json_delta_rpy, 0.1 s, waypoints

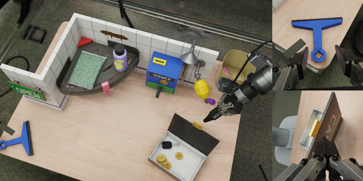R 424 -28 174, -50 49 -71, 85 16 -49, 0. L 167 604 49, 40 -58 -71, -82 -58 1, 43. Camera 83 78 994, 41 14 -90, 32 -95 0

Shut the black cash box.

{"right": {"position": {"x": -12.7, "y": 6.2, "z": -10.0}, "rotation": {"roll": -0.1, "pitch": -0.1, "yaw": -0.4}}, "left": {"position": {"x": 4.7, "y": -1.7, "z": 0.5}, "rotation": {"roll": -0.1, "pitch": -0.3, "yaw": 0.1}}}
